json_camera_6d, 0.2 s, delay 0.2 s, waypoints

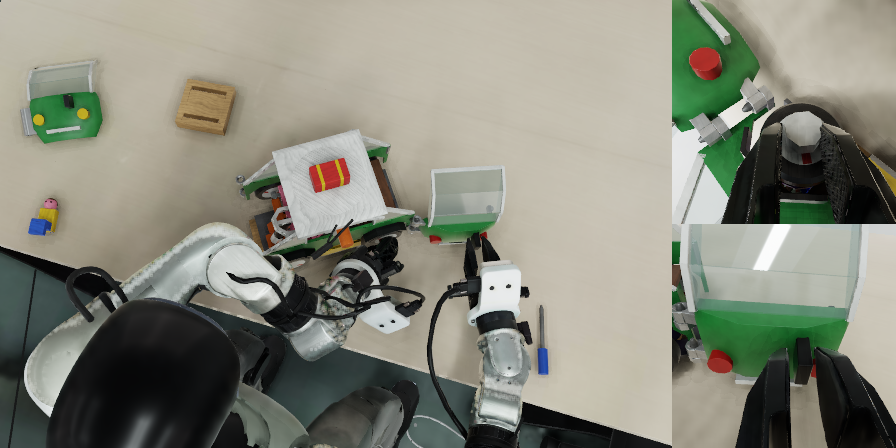R 191 30 892, -10 -86 50, 99 -11 1, 15. L 71 34 924, 47 -42 78, -68 39 62, 20. Camera 928, 0 -30 -95
{"right": {"position": [0.191, 0.030, 0.892], "rotation": [-0.049, -0.501, -0.864, 0.994, -0.108, 0.006], "gripper": 0.015}, "left": {"position": [0.071, 0.034, 0.924], "rotation": [0.566, 0.818, 0.107, -0.681, 0.390, 0.620], "gripper": 0.020}}

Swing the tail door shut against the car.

{"right": {"position": [0.193, 0.032, 0.887], "rotation": [-0.047, -0.494, -0.868, 0.994, -0.107, 0.007], "gripper": 0.014}, "left": {"position": [0.071, 0.034, 0.924], "rotation": [0.565, 0.818, 0.109, -0.678, 0.386, 0.625], "gripper": 0.000}}
